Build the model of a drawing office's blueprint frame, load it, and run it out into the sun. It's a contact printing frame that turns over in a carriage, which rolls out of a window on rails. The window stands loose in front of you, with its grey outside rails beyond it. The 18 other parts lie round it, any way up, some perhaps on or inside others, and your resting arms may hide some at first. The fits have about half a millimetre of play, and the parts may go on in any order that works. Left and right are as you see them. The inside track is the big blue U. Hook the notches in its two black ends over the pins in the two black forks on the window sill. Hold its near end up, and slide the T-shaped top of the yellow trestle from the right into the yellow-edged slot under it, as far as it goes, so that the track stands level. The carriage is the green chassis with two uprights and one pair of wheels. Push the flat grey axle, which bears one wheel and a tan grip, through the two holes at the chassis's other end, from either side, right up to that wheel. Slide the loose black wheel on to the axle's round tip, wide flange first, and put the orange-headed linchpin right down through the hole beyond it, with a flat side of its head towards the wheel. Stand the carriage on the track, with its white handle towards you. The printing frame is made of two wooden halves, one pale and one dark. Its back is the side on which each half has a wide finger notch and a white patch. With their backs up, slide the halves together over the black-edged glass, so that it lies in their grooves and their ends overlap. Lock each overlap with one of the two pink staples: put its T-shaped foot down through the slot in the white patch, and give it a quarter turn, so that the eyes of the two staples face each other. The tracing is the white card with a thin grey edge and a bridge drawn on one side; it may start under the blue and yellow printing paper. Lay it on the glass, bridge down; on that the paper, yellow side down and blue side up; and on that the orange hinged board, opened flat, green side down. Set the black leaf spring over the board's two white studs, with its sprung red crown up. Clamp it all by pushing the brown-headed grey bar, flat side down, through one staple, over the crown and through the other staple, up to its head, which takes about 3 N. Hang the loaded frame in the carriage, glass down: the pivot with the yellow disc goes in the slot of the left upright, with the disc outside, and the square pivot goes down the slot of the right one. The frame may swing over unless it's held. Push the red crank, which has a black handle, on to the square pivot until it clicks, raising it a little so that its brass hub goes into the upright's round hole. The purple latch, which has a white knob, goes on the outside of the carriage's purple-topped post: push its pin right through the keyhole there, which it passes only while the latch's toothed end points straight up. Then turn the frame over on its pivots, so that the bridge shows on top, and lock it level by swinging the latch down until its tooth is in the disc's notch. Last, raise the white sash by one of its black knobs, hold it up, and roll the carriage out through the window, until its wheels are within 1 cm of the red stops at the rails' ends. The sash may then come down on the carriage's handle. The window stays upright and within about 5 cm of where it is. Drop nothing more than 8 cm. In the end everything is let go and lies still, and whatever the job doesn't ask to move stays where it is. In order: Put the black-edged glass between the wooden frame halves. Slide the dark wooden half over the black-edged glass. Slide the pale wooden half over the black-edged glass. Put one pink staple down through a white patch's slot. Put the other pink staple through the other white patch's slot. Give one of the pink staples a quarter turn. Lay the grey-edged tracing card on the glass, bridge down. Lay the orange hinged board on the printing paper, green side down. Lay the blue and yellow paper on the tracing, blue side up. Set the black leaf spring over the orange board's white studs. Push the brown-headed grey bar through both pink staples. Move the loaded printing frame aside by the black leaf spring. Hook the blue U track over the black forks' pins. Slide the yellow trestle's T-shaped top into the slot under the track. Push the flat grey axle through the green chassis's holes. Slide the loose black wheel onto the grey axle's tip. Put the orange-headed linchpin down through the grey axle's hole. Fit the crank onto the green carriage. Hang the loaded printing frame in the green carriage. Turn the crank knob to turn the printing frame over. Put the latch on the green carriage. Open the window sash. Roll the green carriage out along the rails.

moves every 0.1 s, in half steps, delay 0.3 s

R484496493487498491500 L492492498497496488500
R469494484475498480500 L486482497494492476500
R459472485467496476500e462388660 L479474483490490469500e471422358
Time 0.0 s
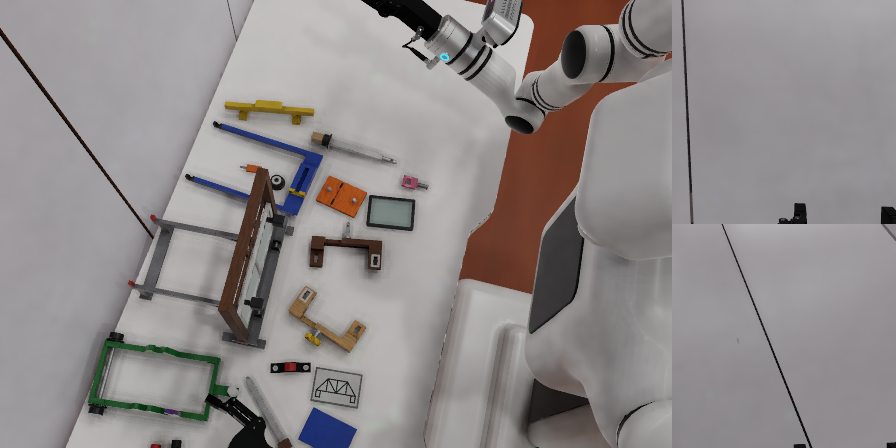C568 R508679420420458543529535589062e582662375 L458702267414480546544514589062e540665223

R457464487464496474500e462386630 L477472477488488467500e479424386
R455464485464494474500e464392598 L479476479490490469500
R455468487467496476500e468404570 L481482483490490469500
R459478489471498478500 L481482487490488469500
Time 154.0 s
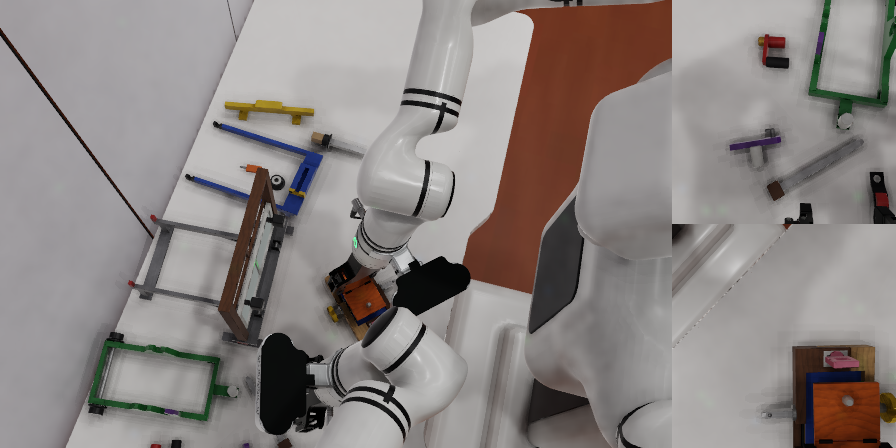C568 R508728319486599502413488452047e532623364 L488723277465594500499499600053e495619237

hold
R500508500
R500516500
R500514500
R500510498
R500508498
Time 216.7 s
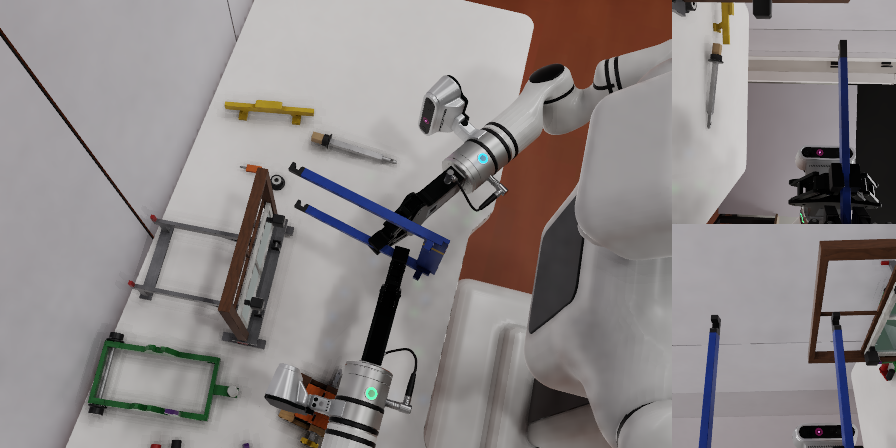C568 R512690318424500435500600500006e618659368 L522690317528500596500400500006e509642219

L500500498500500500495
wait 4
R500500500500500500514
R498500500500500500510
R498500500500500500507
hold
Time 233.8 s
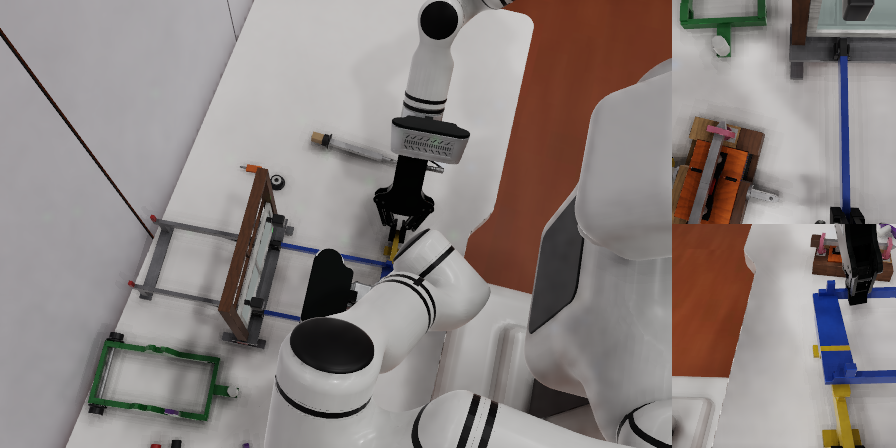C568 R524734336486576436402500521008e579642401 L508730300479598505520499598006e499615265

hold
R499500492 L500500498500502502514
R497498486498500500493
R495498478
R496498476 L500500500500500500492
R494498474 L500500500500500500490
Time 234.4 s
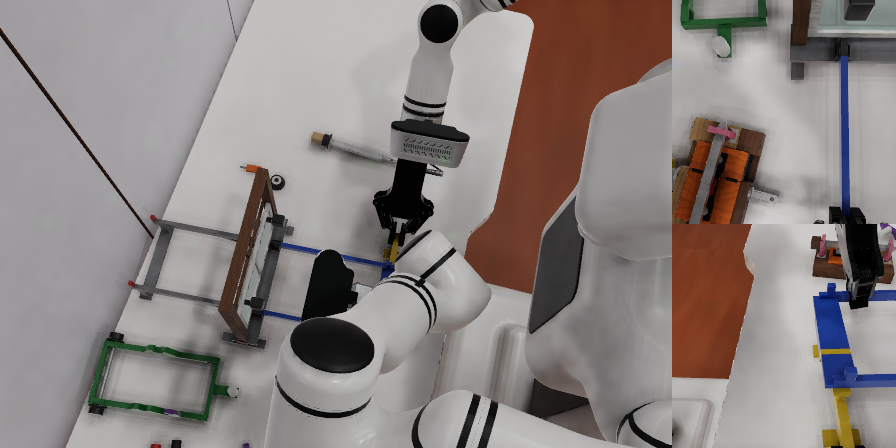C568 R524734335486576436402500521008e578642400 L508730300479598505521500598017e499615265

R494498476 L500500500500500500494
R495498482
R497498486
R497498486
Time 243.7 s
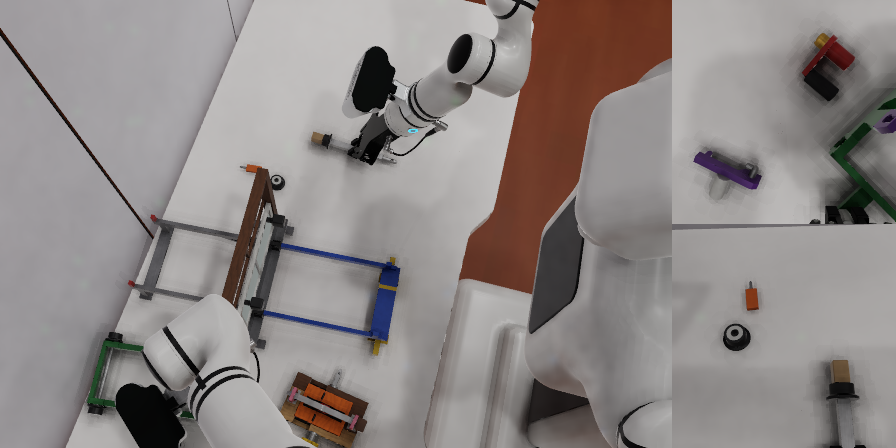C568 R509735376457589512528500596010e564627404 L466734280497600501441498581013e496621243

R498450498502470492491 L534442474
R498458496502474494491 L538450472498500498490
R498464496502478494491 L540458476
R500468494500478494491 L546468477
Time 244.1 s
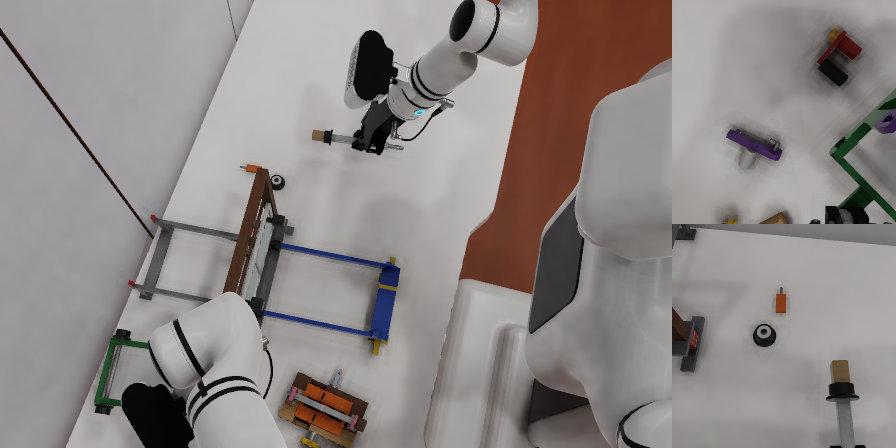C568 R510724374460592506509498600010e561615406 L472723278498600501441498581013e494612237

R498470494500476494491 L554478475e507482458
R498472494500478496491 L552484477500502500490e506490462
R497472492500480496491 L554490477
R501474490500476494491 L560492478500502500490
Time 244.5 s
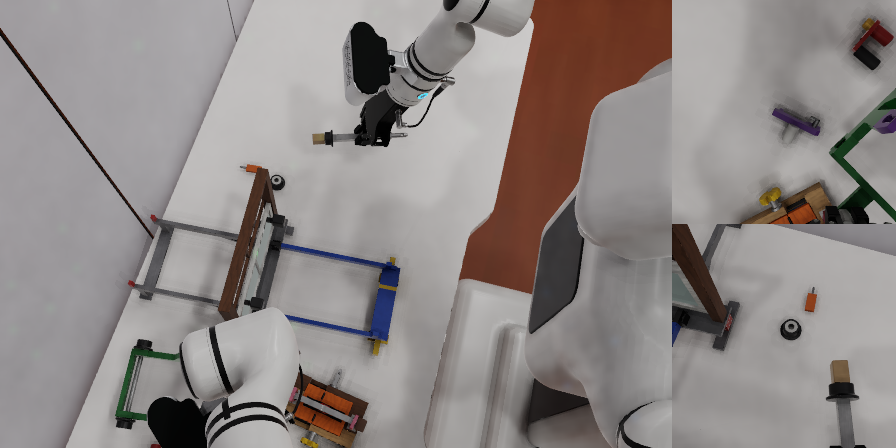C568 R511718373465594500491497600010e558603406 L484716273500600501441499581013e495605230

R497474490500478496491 L557496480
R497476492498480498491 L555496481500504502490
R499478488498476496491 L561496486
R497480490498478496491e476450466 L559496488
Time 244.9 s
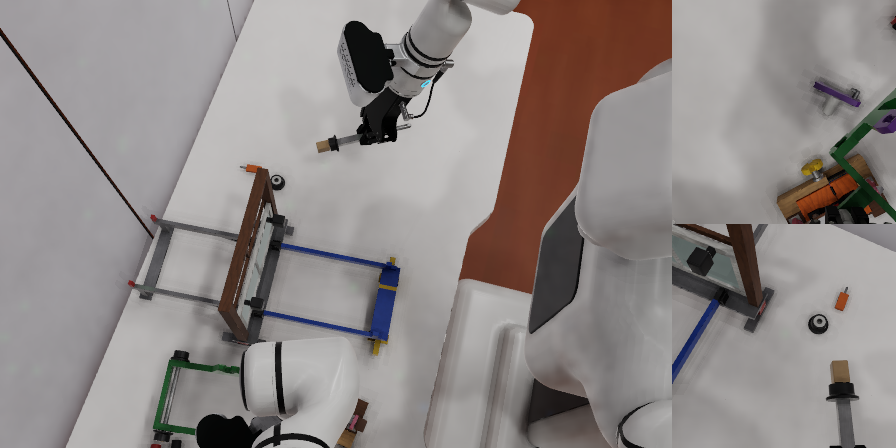C568 R511714370469595494474497596010e555594403 L496715269501600500442500581013e496603224

R493480486498478500491 L558498504e498518506
R495480484498476500491 L561498518500504502490e493528524
R497484486496478498491e452448427 L561500526502506500490
R491484481496480500491e431448387 L546500541500506500490
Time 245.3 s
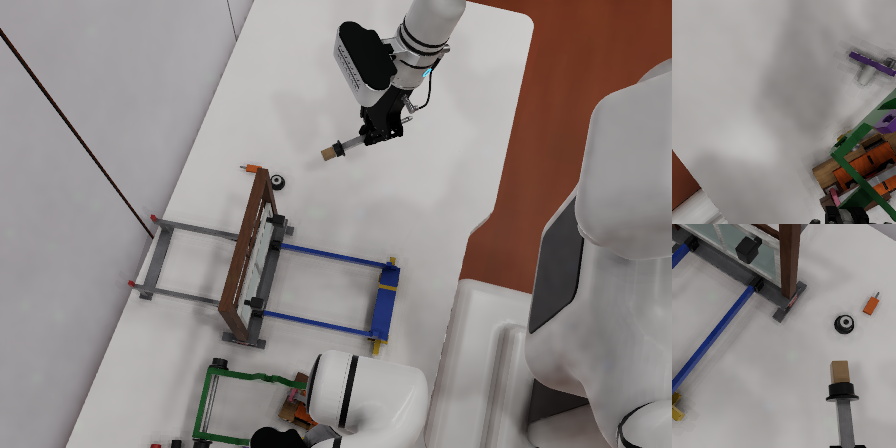C568 R513711368474596488456499590010e550584396 L509714266500600500442500581013e496604224

R488482467496468502491e450470407 L534500560
R488486469494476502491 L532498566502506502490
R501492482498470500491 L528500562
R503494482498472500491 L522500569
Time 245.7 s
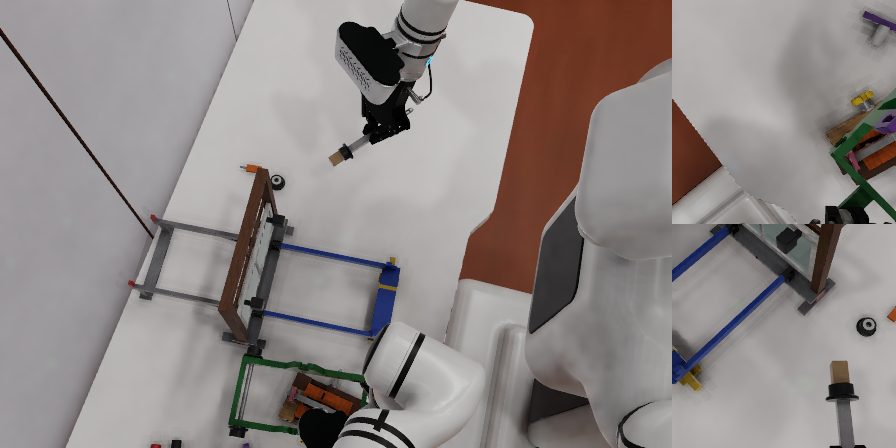C568 R513709366478596482444502583010e542577382 L519715274500600500443500582013e494609233

R503496482498474500491 L520500569
R503498484496476500491 L522500565
R503498486496474502491 L522500567500502502490
R503498486496476502491e500504506 L524500566e518522563
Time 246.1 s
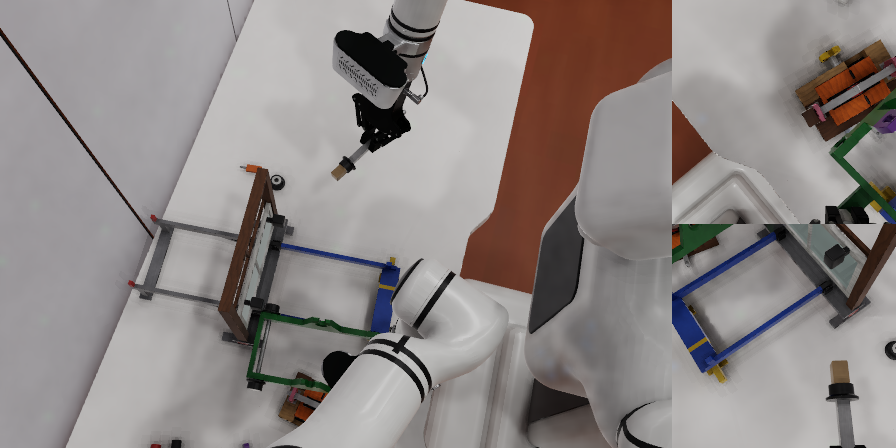C568 R514707363482596477428503569010e539576376 L523715287499600500444499583013e495612248

R505500488496474502491 L520504563500504502490e520524557
R503500488496474504491 L516506557
R503502488498478504491 L515504551
R505504486498476504491 L504512534502502502490
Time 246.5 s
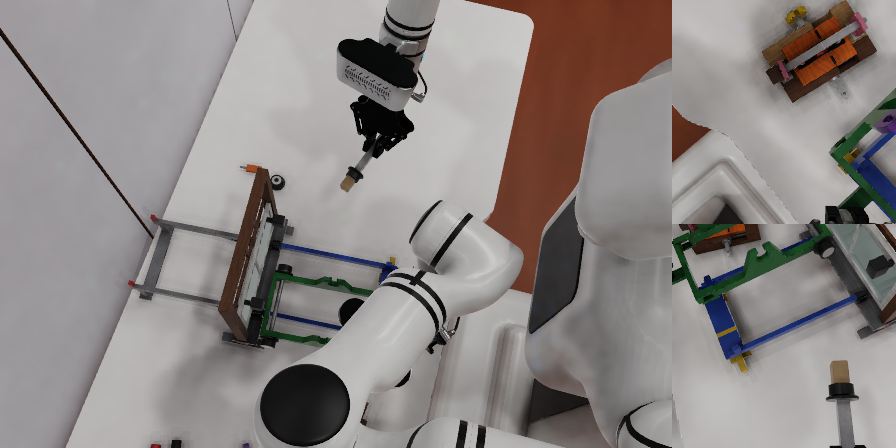C568 R514707360486595471416504554010e538577375 L527715300498600500445498583013e498615260

R503504488496474504491 L493520522
R503504490496478502491 L489520515
R502502494498490502491 L494510508
R502502494500490502491 L494508504
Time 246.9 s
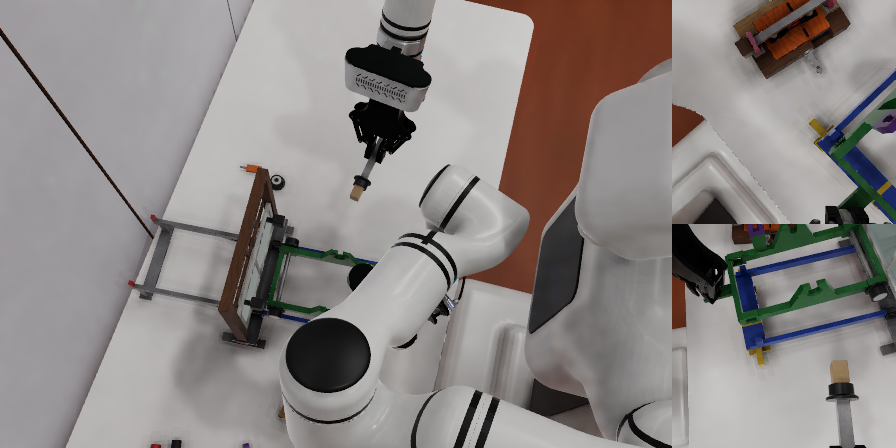C568 R515708358489594467408502538010e538579376 L527718308496600501446497584013e500618266

R500500494500490502491 L492510503500500502490
R498500494498488502491 L490512503
R500500494498488502491e503504510 L492512503
R502502494498490502491e503504512 L490510503
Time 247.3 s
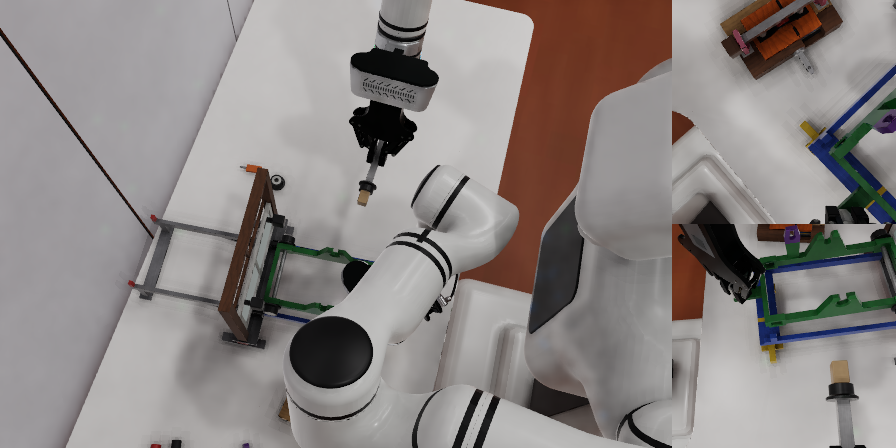C568 R516708357491593465405501530010e537580377 L526720309496600501446497584013e501619267

R500502498500490504491 L492510503500500502490
R496500500500494502491 L494508502
hold
hold
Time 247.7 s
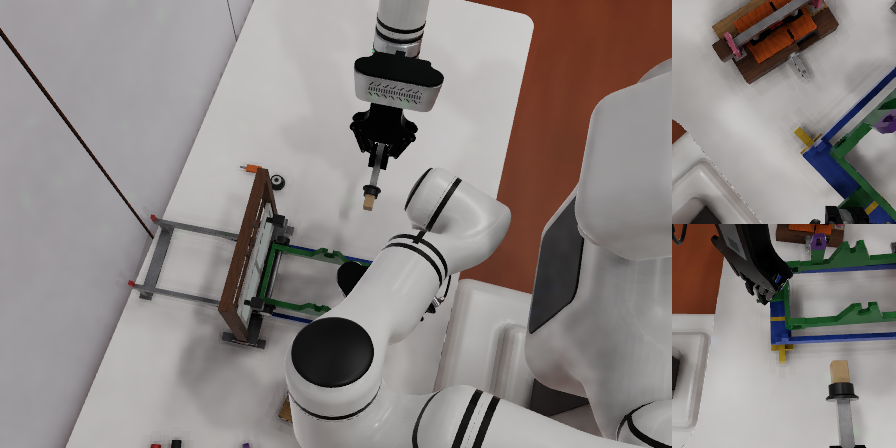C568 R516709356492593464402500521010e537581378 L524722310495600501446496584013e501620267

hold
hold
hold
hold
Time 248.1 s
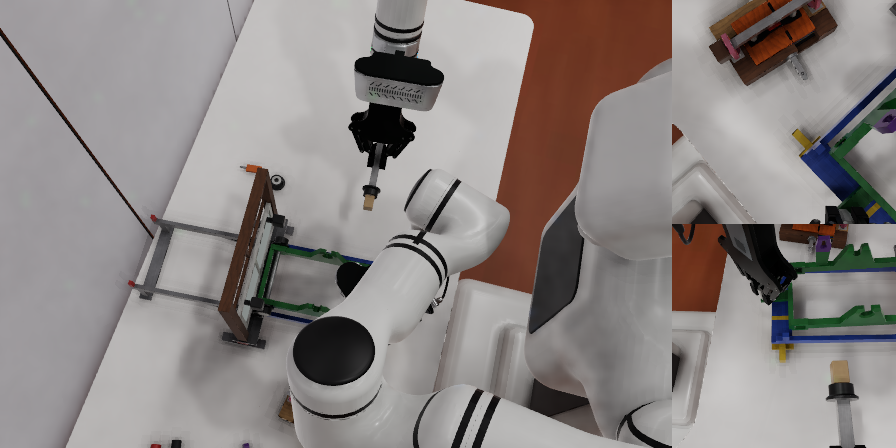C568 R516709356493593463402500521010e537581378 L524723310495600501446496584013e501621267

L500506500
L500510500500502500490
L502508500
L502508500
L500508500
L500506500
hold
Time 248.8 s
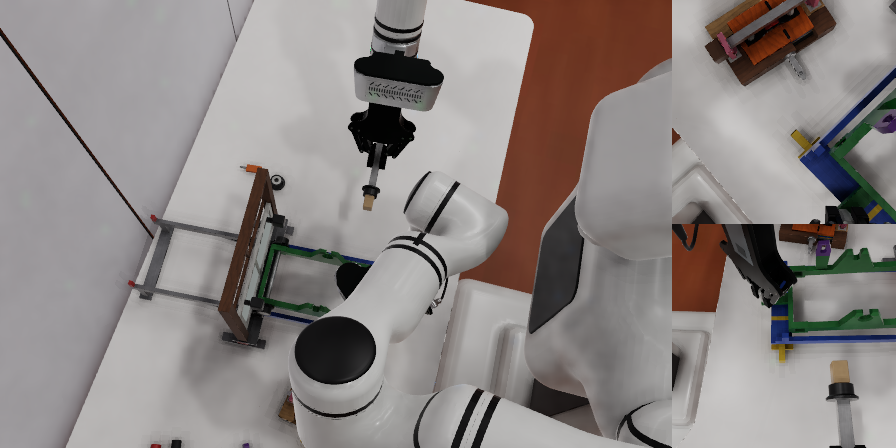C568 R516709356493593463402500521010e537581378 L524725310495600501447496585013e502622267

hold
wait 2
L500500500500500500514
L500500500500500500510
L500476498500502500507
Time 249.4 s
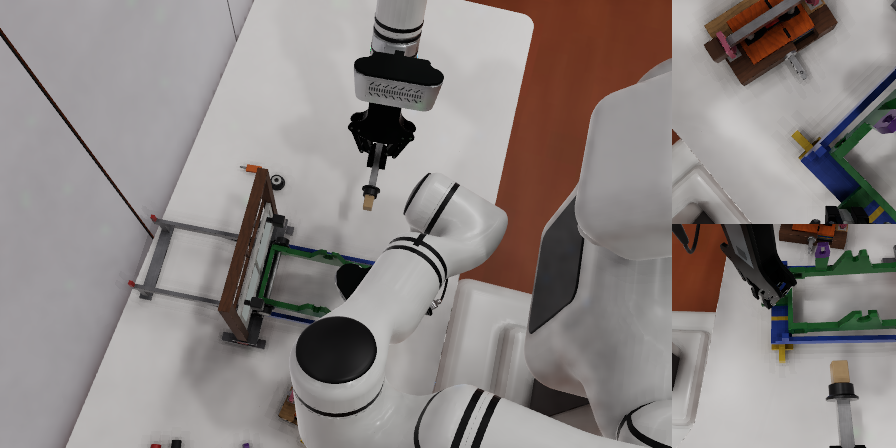C568 R516709356493593463402500521010e537581378 L524725310495600501447496585013e502622267

L500450496500504498500
L491448489504518496500
L481460481506530496500
L477470477508532495500
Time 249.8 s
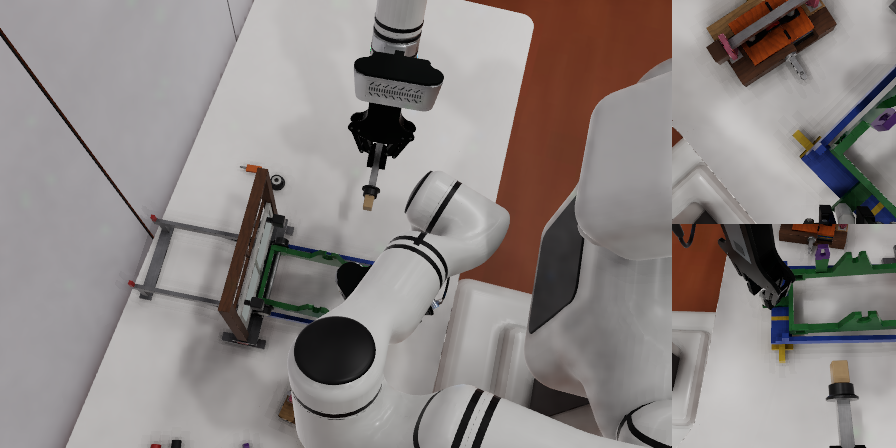C568 R516709356493593463402500521010e537581378 L524721310496600501448497585022e500620265

L479472479508532495500
L479474477510530497500
L481474479512532497500
L479478477514530499500
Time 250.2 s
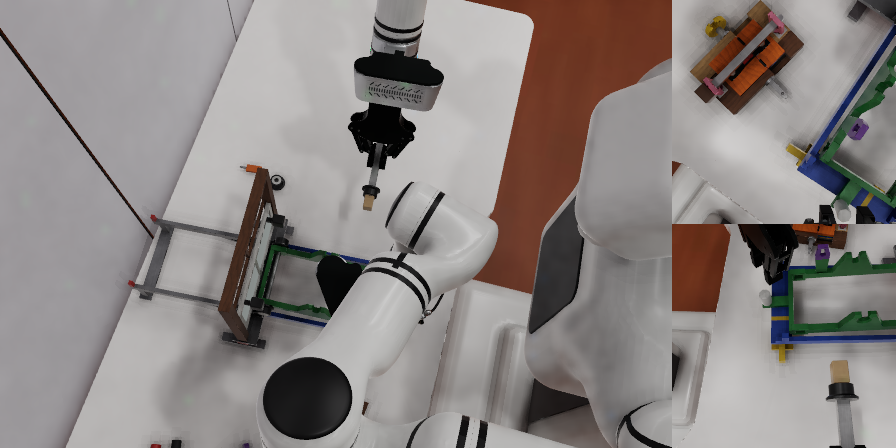C568 R516709356493593463402500521010e537581378 L521714305500600507472493596022e496614256

L479478479516528501500e495494424
L479480479516530503500e499496422
L479484479516528505500
L479484479518528507500
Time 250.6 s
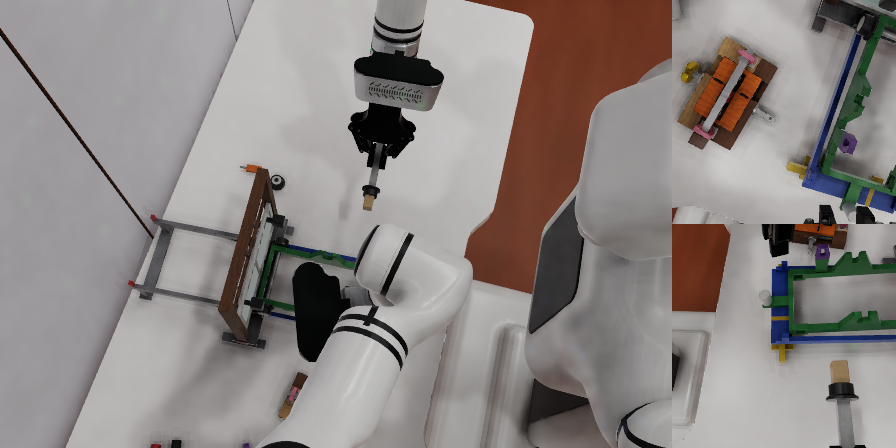C568 R516709356493593463402500521010e537581378 L518709301504599516497484599022e494610242

L479484481520528507500
L479486479519526509500
L481486479519524511500
L483488481519526511500
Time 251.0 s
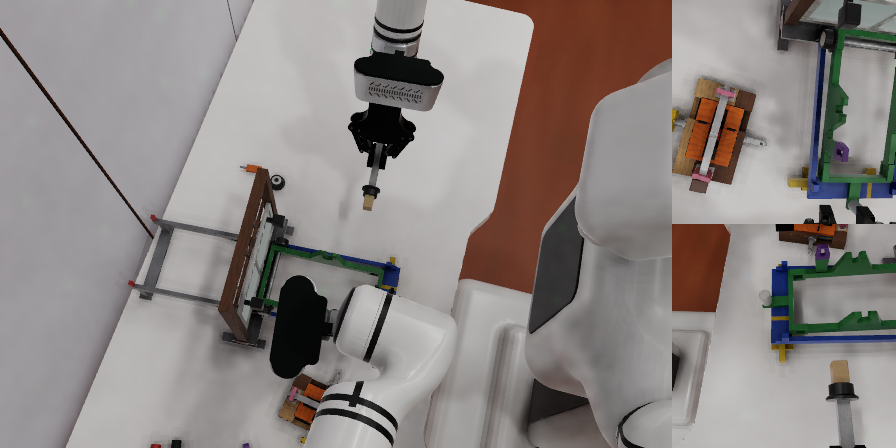C568 R516709356493593463402500521010e537581378 L514706297505596528521472594022e496609227

L481492479517526513500
L483492479517522513500
L485492481519524515500
R499498488493500512491 L487494483519524515500
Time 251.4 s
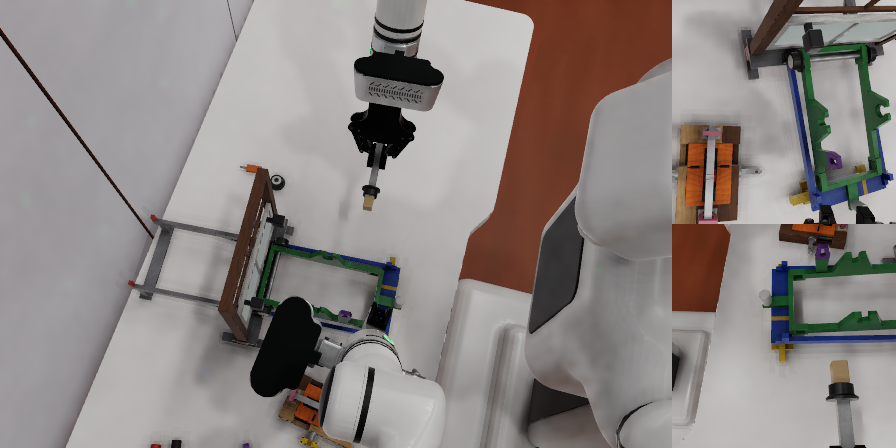C568 R516709356493593463402500521010e538581378 L510704294503591540543462582022e500606213

R495494478489500523491 L487494483517522515500
R493494482486506525491 L487494485517522517500
R491494483488506525491 L487496485517522517500
R494496476486506525491 L489498485515522517500
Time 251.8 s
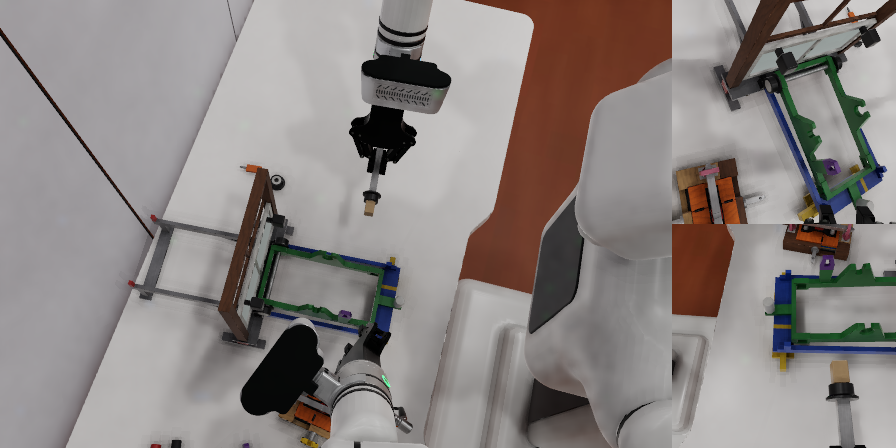C568 R516708352486590458402493518010e542583384 L508702291502585552563459565022e506604203

R496496474487508523491 L487494489515520517500
R496500464489508519491 L488494493515520517500
R497502450489506519491 L491498491515516515500
R504506468491506509491e566578538 L503504490508508504500
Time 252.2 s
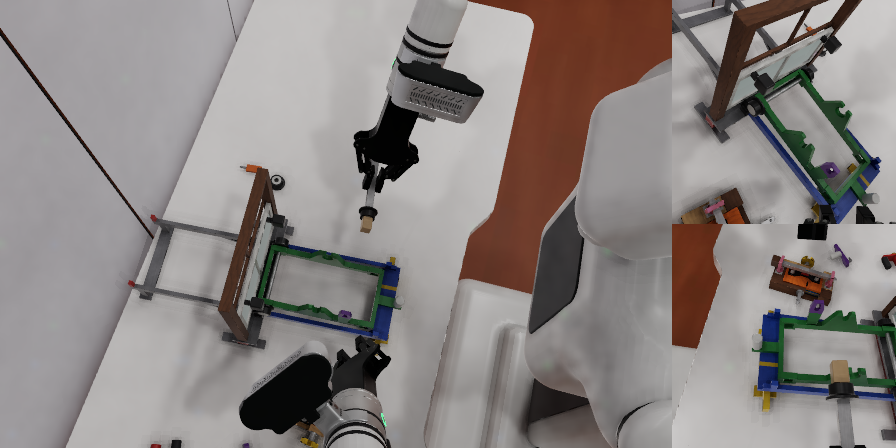C568 R513706344468580449405475519010e555591401 L506702289501579561582464545022e511603197

R510514467496506498491 L509508491506508502500
R494504443 L500500498509518513500
R500500438 L502504494507514508500
R501508446507500488491e453522475 L506504496507516508500
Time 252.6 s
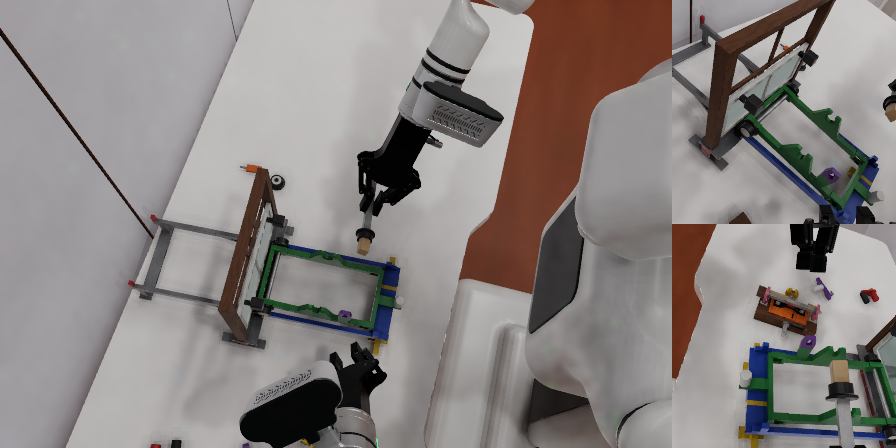C568 R511706336459574447409467524010e566606410 L504701288501574567590470532022e518609190

R496506444511500481491e416496459 L502500498507520512500
R489494447509494491491 L504500498505514508500
R495500460509498485491 L504500500505518508500
R496506468511500481491 L502502502507522512500
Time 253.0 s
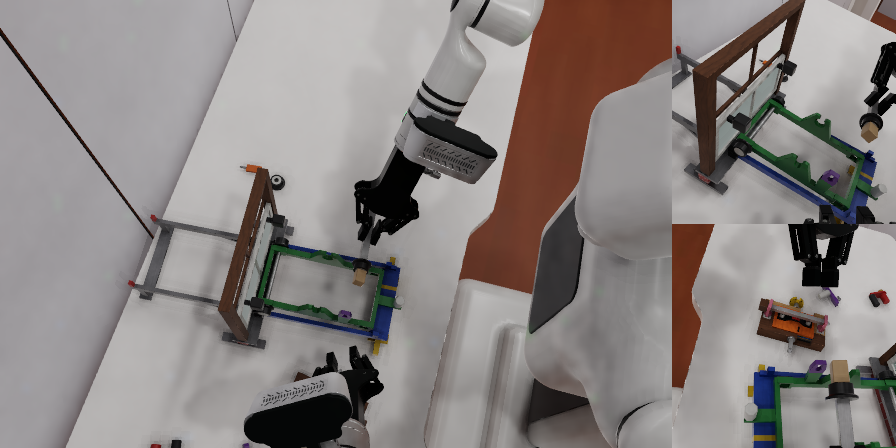C568 R510706323465579449407473523010e561613406 L504702287503571571596479517022e523616187

R494498470507498486491 L504500502505516508500
R497502478509498485491e445460450 L508500502506516506500
R497504482511500483491e447460447 L502498504505518510500
R493498478507500486491 L504500504503516508500
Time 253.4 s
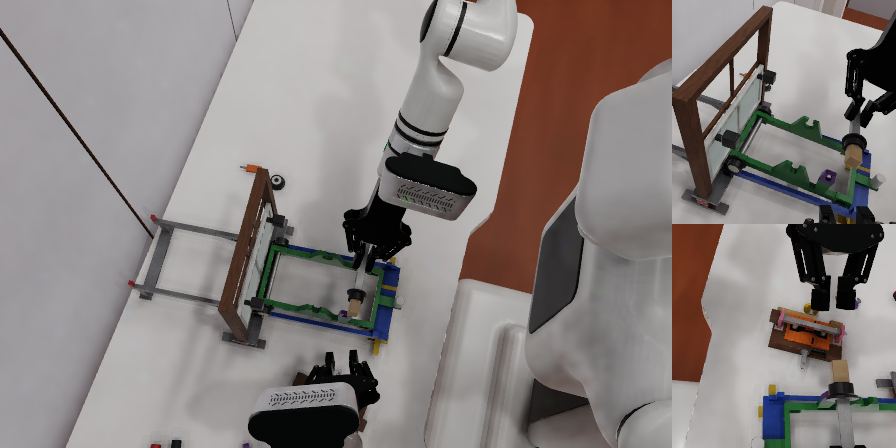C568 R509706316474584453404482521010e548609397 L504702286507569572599486504022e525621187

R501500486505500490491 L502498502502512506500
R500502492507500488491 L500498504504512506500
R499502490507500486491 L502498504503514508500e502520506
R497500484507502486491 L504498504504516506500
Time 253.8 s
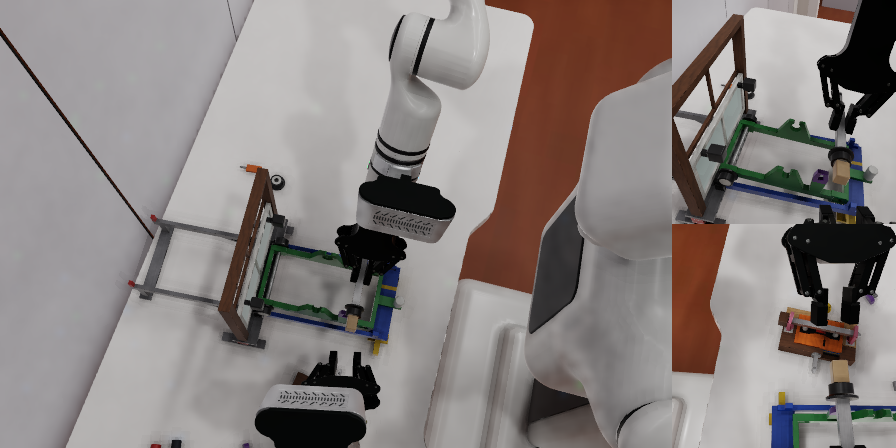C568 R509706312483589458403491521010e540604389 L504703286511568573599493492022e525624188

R501502486507500486491 L504500502503516508500
R501500490504498492491 L502498504502508504500
R502502496 L502496504
hold
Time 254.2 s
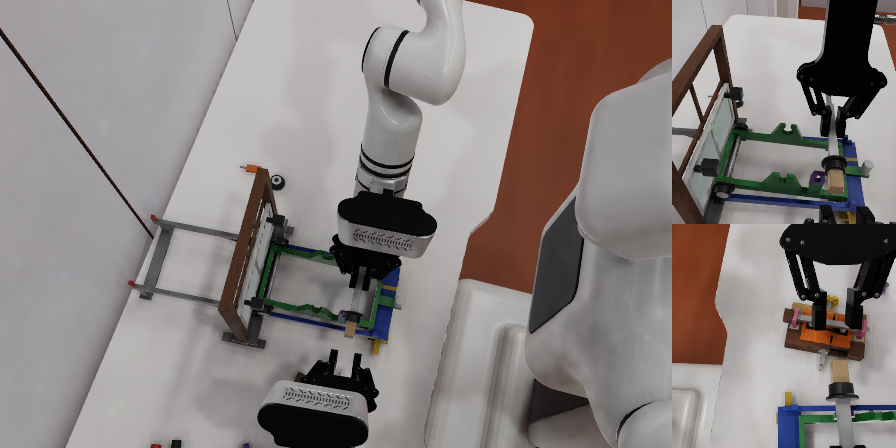C568 R509707310491592463402499520010e536603384 L504703287514567573598500481022e525627189

hold
hold
hold
hold
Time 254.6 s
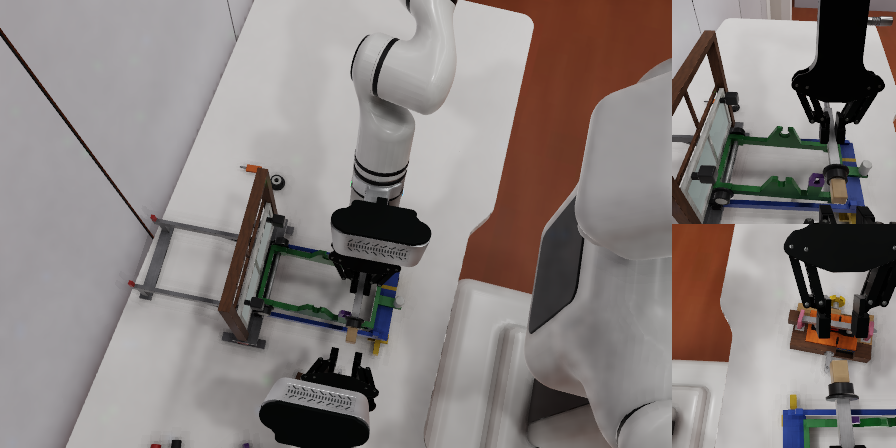C568 R509707310492593463402500520010e535603382 L505702287515567573598500480022e525628190

hold
L503506514502500500500
L506512524504500498500
L508512525
L503512520
L501512516
L501510514
L501510512
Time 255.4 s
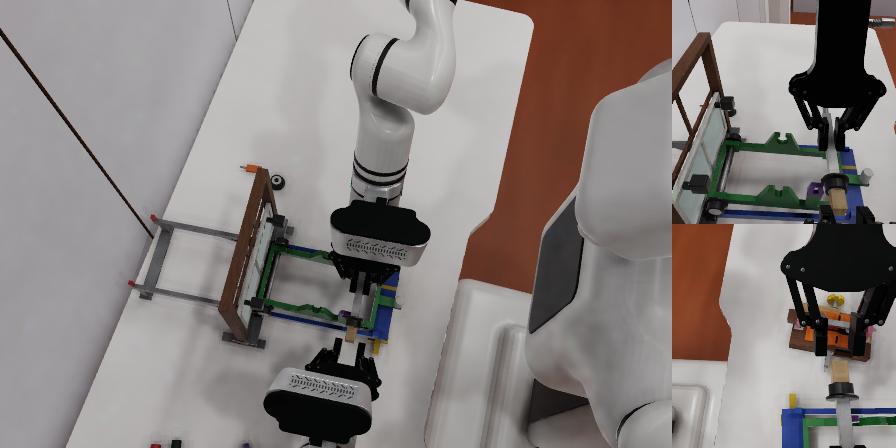C568 R509707310492593463402500520010e535603382 L506705291516565574598500480022e524630191

L501510510
L501510510e506516504
L500508508
L502504504
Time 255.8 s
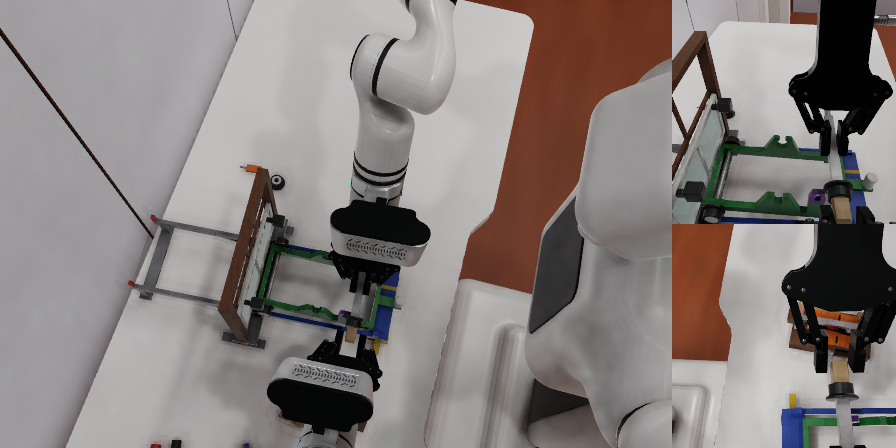C568 R509707310493593463402500520010e535603382 L506706294516565574598500479022e523632193

hold
hold
hold
hold
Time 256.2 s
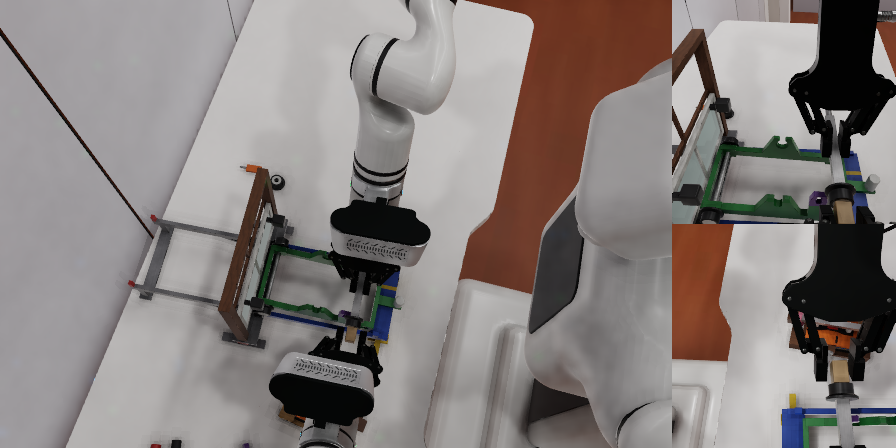C568 R509707310493593463402500520010e535604382 L506707295516565574598500480022e524634193

L500500502502498500478
L500500502502498500478
L500500500500500500488
L500500500500500500488
L500500500500500500488
hold
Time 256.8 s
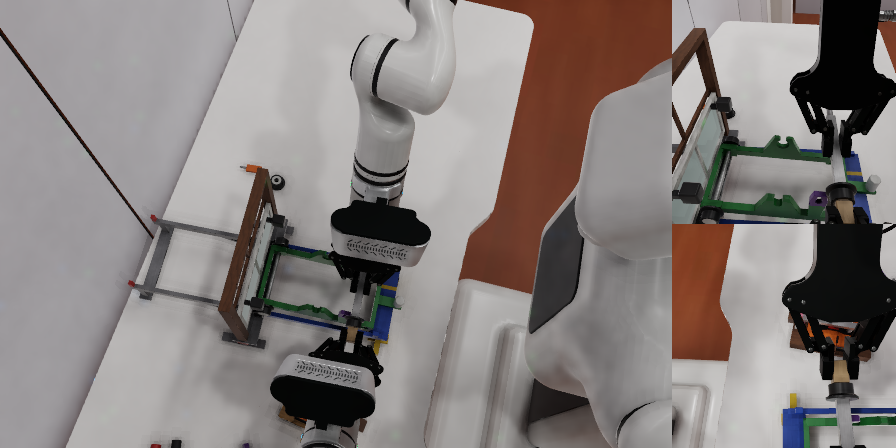C568 R509707310493593464402500520010e535604382 L506707295515565575598500480012e524634193

hold
hold
hold
R500498500500500500514
R500498500500500500513
R500498500500500500511
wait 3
